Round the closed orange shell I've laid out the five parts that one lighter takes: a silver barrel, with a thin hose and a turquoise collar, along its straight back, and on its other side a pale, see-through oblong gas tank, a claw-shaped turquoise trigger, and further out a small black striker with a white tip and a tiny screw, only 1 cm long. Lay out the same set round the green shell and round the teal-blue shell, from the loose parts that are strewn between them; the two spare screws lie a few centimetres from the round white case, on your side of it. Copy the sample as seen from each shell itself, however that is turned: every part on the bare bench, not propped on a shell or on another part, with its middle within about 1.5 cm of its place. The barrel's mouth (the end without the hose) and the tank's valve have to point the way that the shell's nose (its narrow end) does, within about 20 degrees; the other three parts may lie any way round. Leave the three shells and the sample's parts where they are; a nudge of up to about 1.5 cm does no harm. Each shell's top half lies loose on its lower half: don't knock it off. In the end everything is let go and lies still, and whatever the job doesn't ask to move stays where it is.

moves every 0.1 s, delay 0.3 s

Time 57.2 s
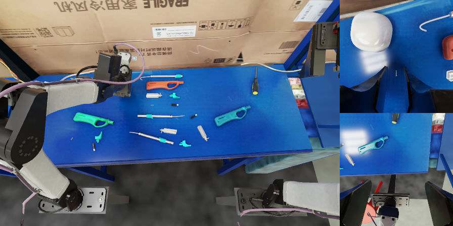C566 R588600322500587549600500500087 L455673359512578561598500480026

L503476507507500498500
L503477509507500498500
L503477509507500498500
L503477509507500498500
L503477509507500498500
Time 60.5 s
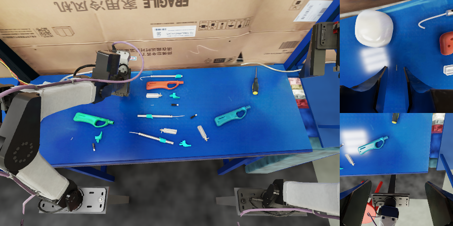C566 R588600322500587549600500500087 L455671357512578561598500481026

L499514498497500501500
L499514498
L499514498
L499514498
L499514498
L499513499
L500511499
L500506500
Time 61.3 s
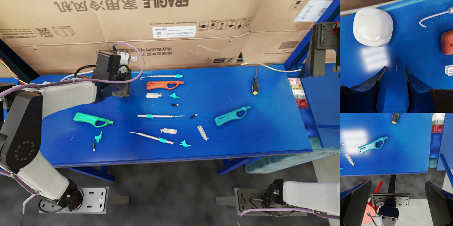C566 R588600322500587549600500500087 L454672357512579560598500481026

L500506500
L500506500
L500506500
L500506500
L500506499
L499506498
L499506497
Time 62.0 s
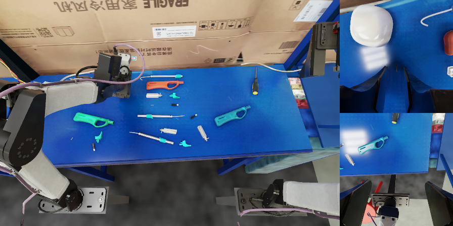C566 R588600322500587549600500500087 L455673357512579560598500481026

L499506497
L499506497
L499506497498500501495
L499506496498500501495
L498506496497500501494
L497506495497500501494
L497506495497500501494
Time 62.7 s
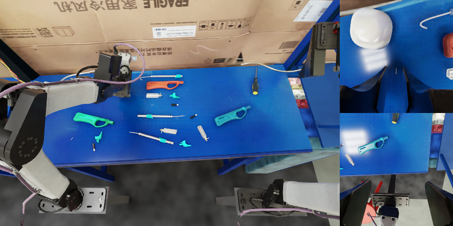C566 R588600322500587549600500500087 L455673358512579560598500480021

L496506495497500501494
L495506495497500502494
L495506495497500502495
L495506494497500502495
L495506494497500502495
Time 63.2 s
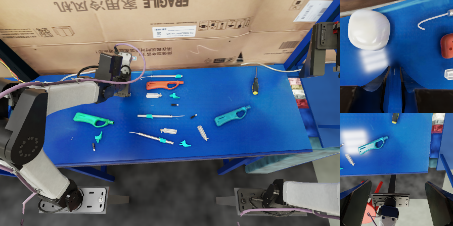C566 R588600322500587549600500500087 L456673358513579561598499481011

L494506494497500502495
L494506494497500502500
L494506494497500502500
L494506494497500502500
L496486500502500500507
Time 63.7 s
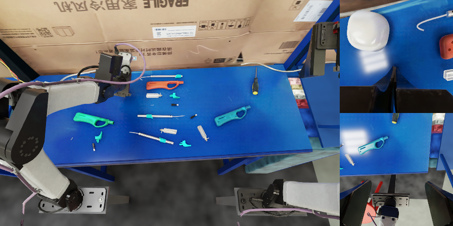C566 R588600322500587549600500500087 L456673358513578561598499480000

L498466506508500498500
L500458507510500498500
L501449509513500497500
L505440509516501496500
L507436507517502495500
L519444498515505496500
L531453490512509496500
L537462486510510497500
L538471484507510497500
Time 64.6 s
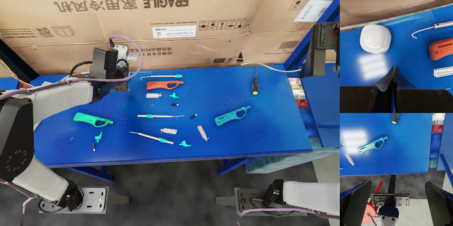C566 R588600322500587549600500500087 L457660360516571569598498480000

L537476482506510497500
L537478481506510498500
L538479480505510498500
L539478481505510497500
L538479482505509497500
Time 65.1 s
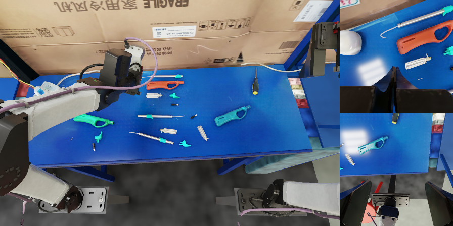C566 R588600322500587549600500500087 L474657352527569567594498465000

L539479483505509496500
L540479484504509496500
L541480485504509496500
L543479486504509496500
L544480487504509496500
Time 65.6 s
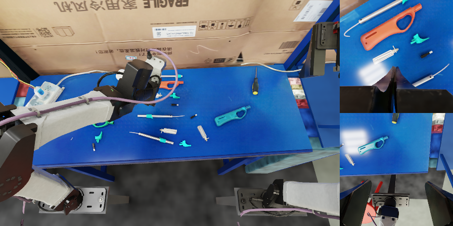C566 R588600322500587549600500500087 L490658341537570561586499449000

L544480487504509496500
L544479487503509496500
L544479486503510496500
L544479486503510496500
L544480484503510496500
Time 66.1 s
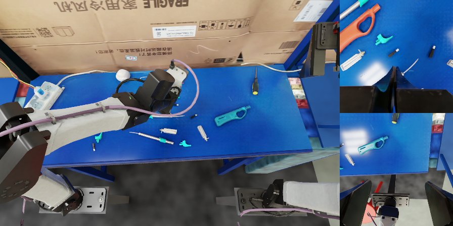C566 R588600322500587549600500500087 L506658332545570555578499437000

L545481483503510496500
L545481483503511496500
L545480483503511496500
L545479483502511496500
L545479482502512497500
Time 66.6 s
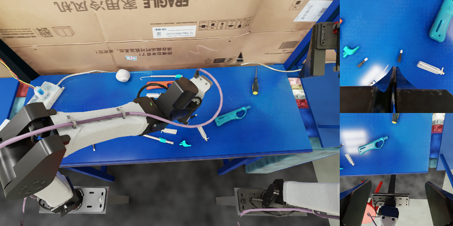C566 R588600322500587549600500500087 L521658325552570549569499428000

L546480481502512497500
L546481480502513497500
L544482479502513497500
L544484478502514498500
L545485477501515498500
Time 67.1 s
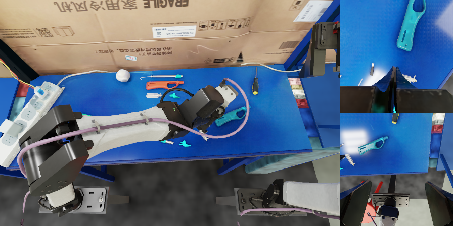C566 R588600322500587549600500500087 L537657317557570543560500420000

L544485477501515498500
L531485483500511497500
L524490485500510498500
L521493488499509499500
L523494489500509499500
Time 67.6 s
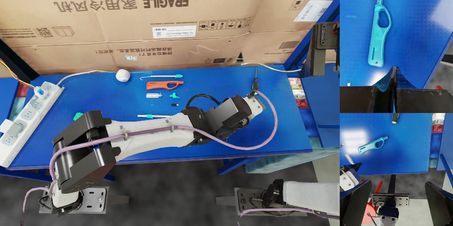C566 R588600322500587549600500500087 L553658309561571535548502412000

L522494487499508498500
L517490488500508498500
L514489491500506497500
L511488495500505497500
L510490496500504497500
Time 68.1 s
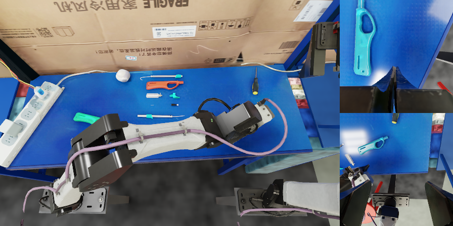C566 R588600322500587549600500500087 L557663306560574531543502410000

L510491496499504497500
L510491496499504497500
L510490496499504497500
L511486496500504496500
L511483496500504495500
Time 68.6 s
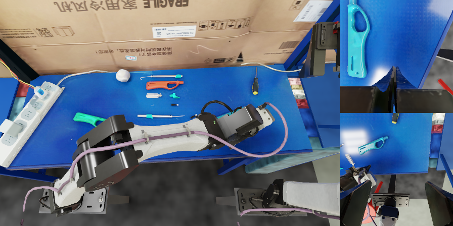C566 R588600322500587549600500500087 L557667305558576529543502410000

L511482497500504495500
L511482497500504495500
L511482497500504495500
L511482497500504495500
L511482497500504495500
L510484497500504495500
L506488498501503497500
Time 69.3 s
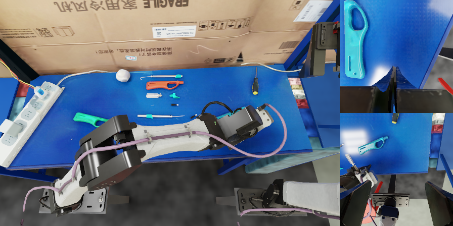C566 R588600322500587549600500500087 L557667305558576529542502409000

L504491498501502498500
L503491499
L503491499
L503491499
L503491499
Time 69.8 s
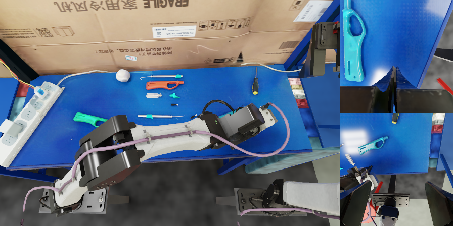C566 R588600322500587549600500500087 L559665305560575527540501408000

L503491499
L503491500
L503491500
L502491500
L502493500
L501493500
L501493501
L501493501
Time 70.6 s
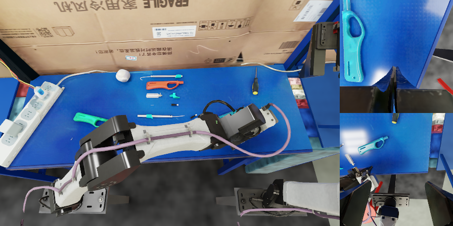C566 R588600322500587549600500500087 L559665304561575527539501408000

L501493501
L501493501
L501493501
L501493501
L501493501
L501493501
L495507498499500502500
L489521496499500505500
L488522495499500506500
L487528494498500507500
L487532494498500507500
L486535495498500508500
L486537495497500508500
L488536496498500508500
L487538496497500508500
L488537496497499508514
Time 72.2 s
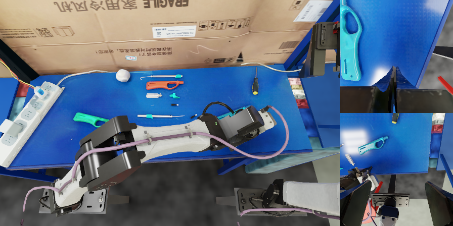C566 R588600322500587549600500500087 L558667303559576526538502408000

L488534496498499507513
L489531496498499507509
L489530497498499507500
L489529497498499507500
L489530497498499507500
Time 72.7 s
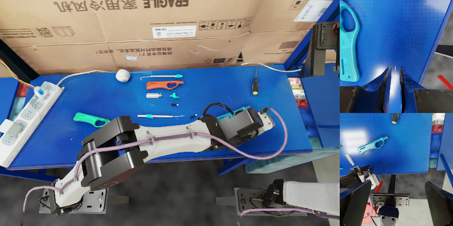C566 R588600322500587549600500500087 L558669303558577526538502408014

L496505500500500501500
L504481502502500496500
L506468503503500494500
L507456503504500491500
L503444504504501490500
L497440505504502491500
L480456506503506498507
L463478508501509506507
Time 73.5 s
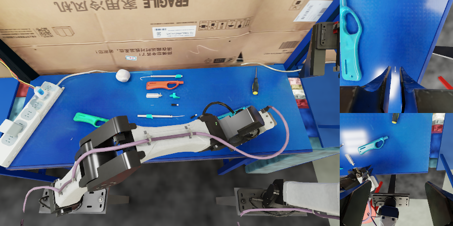C566 R588600322500587549600500500087 L559662304562574527538502407014

L451497510500511512505
L442514511499511518508
L441521508499512520508
L443521503498513520505
L443519501498513519508
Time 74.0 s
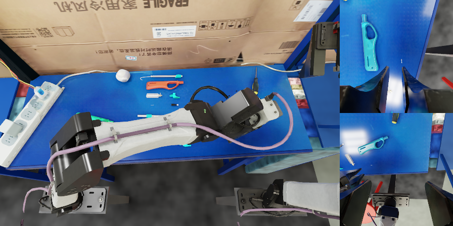C566 R588600322500587549600500500087 L551648307565573523528505404024

L442517502499513519508
L442516502499513519505
L441516502499513519508
L440516502499513519508
L439516501499512519505
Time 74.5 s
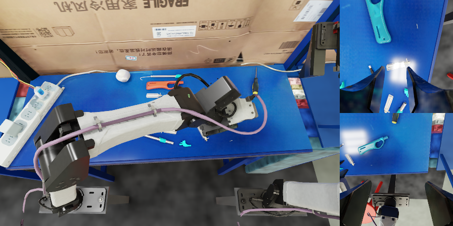C566 R588600322500587549600500500087 L534653310551584516512511401036

L454513498499509515500
L459515497498508514500
L462517496498507514500
L460519497498506514500
L461518498497504514500
